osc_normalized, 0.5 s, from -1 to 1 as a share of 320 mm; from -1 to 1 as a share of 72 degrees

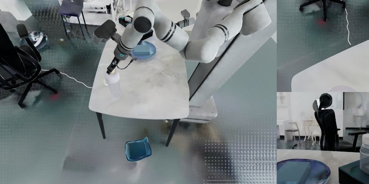R 235 -328 102, 93 25 -26, 25 -97 -1, 64. L 521 349 260, 46 -17 -87, -34 -94 0, 33. Camera 352 754 700, 4 -55 -83, -99 -11 2

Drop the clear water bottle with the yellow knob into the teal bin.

[0.000, 0.000, 0.000, 0.000, 0.000, 0.000, -1.00, 0.001, 0.003, 0.005, 0.000, 0.000, 0.000, 1.00]
